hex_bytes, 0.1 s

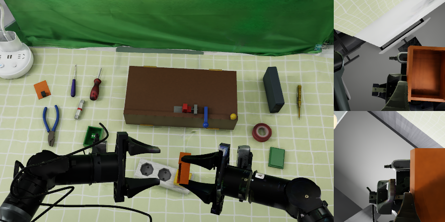R 42 727 199, -92 26 30, -8 62 -78, 46. L -26 727 211, 95 29 13, 8 -62 78, 65. Camera 1027, 0 91 42, 100 0 0

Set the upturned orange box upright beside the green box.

80080080080B7F78049AA80080080080080080056B
